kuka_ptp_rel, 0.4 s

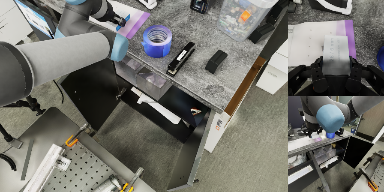R joints -170 -49 87 -161 -92 4, 768 266 72, 53 5 -85, 10 -99 0, 53. Camera 319 -217 713, 35 26 -90, 60 -80 0

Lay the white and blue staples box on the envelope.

PTP_REL {A1 1.85, A2 6.23, A3 -8.16, A4 -1.90, A5 -0.52, A6 0.31}
GRIP(13.2)
